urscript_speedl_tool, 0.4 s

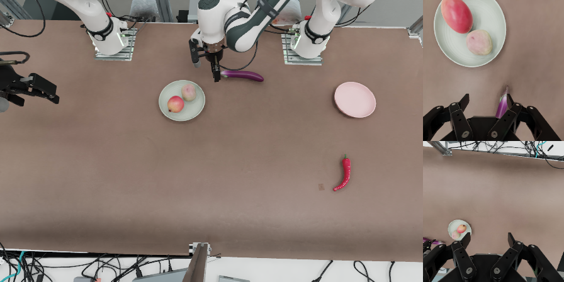R -448 490 274, 2 100 5, -100 2 -6, 89. L 17 821 609, 4 100 -2, -17 3 99, 88. Camera 932, 0 95 32, 100 0 0

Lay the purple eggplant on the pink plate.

speedl(in_tool([0.000, 0.000, 0.000, 0.00, 0.00, 0.00]), a=5) # right
rq_move(0) # right
speedl(in_tool([-0.139, 0.046, 0.012, 0.01, -0.05, 0.43]), a=5) # left
rq_move(1) # left
